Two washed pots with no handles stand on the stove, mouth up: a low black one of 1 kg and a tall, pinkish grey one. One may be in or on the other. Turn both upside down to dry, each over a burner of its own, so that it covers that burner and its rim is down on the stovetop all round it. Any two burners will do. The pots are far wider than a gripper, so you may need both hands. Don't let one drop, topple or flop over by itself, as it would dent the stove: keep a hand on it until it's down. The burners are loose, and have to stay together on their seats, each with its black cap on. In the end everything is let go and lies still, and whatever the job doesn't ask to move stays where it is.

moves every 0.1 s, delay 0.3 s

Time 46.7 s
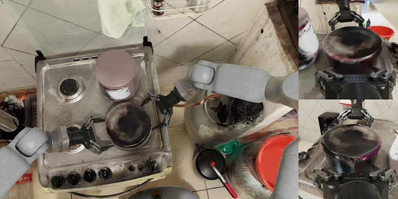C570 R493749317428558463455500589103e601647304 L464748305577559526532501405102e376652218

R511492506501502498500 L491490497500497500500
R518483508502503499500 L485481494501497500500
R522477507502504500500 L481474492502497500500
R521471501504506501500 L484466490505495501500
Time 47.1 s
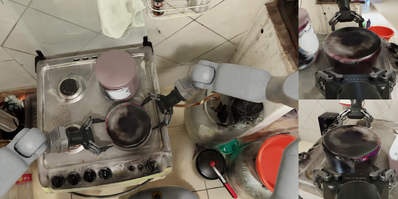C570 R494747318428559464456500590103e603645302 L462747304576558528534500406102e376652212

R518466495506508502500 L488463485506494501500
R514470489504506502500 L496466483505495500500
R511477487503504502500 L499474485505496500500
R506488491502502501500 L502484492503499500500
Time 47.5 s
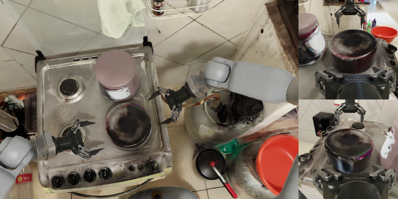C570 R502736320424559474464494593103e613638296 L454736299573559536541505409102e376655195

R503496495 L503493498
L502496502
L501497501
L501497501
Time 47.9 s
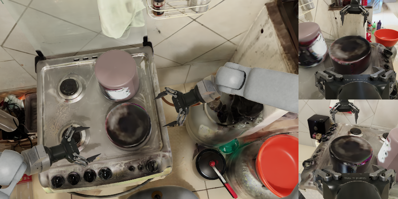C570 R504730316421558479468491594103e622634290 L454730295571558540544508410102e378659181

L501498501
hold
hold
hold
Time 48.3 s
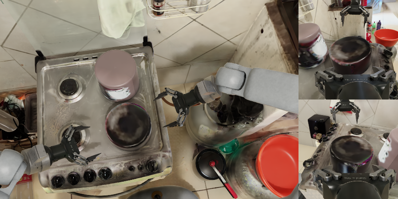C570 R505730316422558479468491594103e622633290 L454729295571558540544508410102e378659182

hold
hold
hold
hold
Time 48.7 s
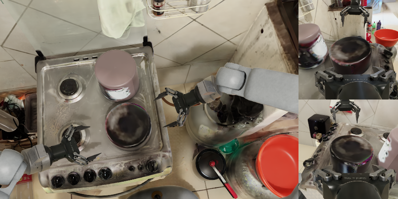C570 R505730316422558479468491594103e622633290 L454729295571558540543508410102e378659182

hold
hold
hold
hold
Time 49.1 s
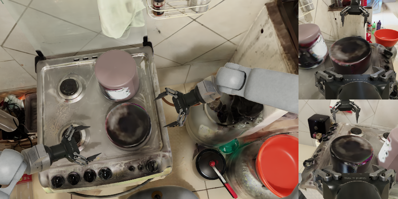C570 R505730316422558479468491594103e622633290 L454729295571558540543508410102e378659182

hold
hold
hold
hold
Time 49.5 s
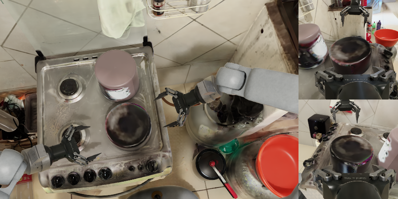C570 R505730316422558479468491594103e622633290 L454729295571558540543508410102e378659182

done
